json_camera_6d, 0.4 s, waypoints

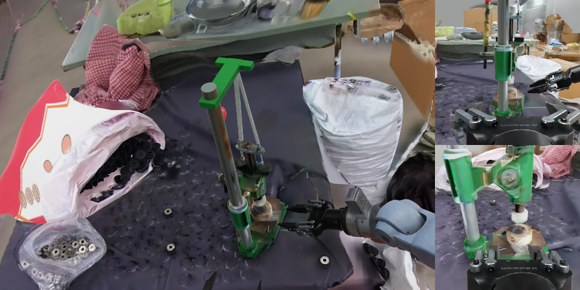R 178 188 1092, -71 8 70, 48 -67 57, 50. L 47 292 936, 31 -56 77, 94 7 -32, 103. Camera 1012, -18 -68 -71
{"right": {"position": [0.178, 0.188, 1.092], "rotation": [-0.511, -0.742, -0.435, 0.484, -0.666, 0.568], "gripper": 0.050}, "left": {"position": [0.047, 0.292, 0.936], "rotation": [-0.129, -0.823, -0.553, 0.943, 0.070, -0.324], "gripper": 0.103}}

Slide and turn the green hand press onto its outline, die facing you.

{"right": {"position": [0.167, 0.171, 1.125], "rotation": [-0.501, -0.699, -0.511, 0.407, -0.711, 0.574], "gripper": 0.084}, "left": {"position": [0.047, 0.292, 0.936], "rotation": [-0.129, -0.823, -0.553, 0.944, 0.070, -0.324], "gripper": 0.103}}
